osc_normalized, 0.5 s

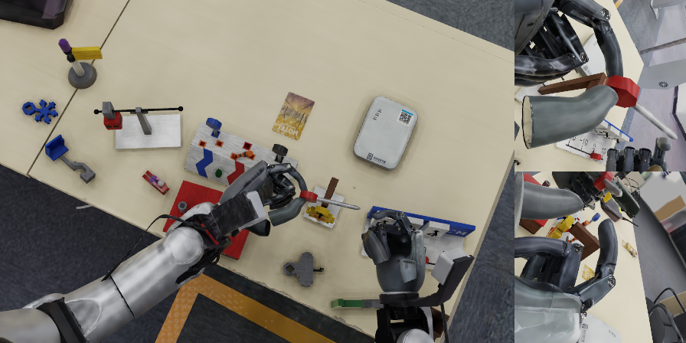R 405 -61 211, -15 88 44, 98 9 16, 18, tips -42 151 33, -11 168 84, -19 121 31, -40 123 35, -59 115 34. L 400 53 213, 20 -98 6, -98 -20 -4, 8, tips 45 -121 79, 40 -140 115, 16 -111 61, -1 -116 67, -23 -112 66. Camera 140 -5 1228, 25 13 -96, 47 -88 0

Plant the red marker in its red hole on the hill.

[0.000, 0.000, 0.000, 0.000, 0.000, 0.000, 0.29, 0.000, 0.000, 0.000, 0.000, 0.000, 0.000, 0.000, 0.000, 0.000, 0.000, 0.000, 0.000, 0.000, 0.000, 0.000, 0.132, 0.159, 0.102, 0.512, 0.041, -0.044, 1.00, 0.000, 0.000, 0.000, 0.000, 0.000, 0.000, 0.000, 0.000, 0.000, 0.000, 0.000, 0.000, 0.000, 0.000, 0.000]
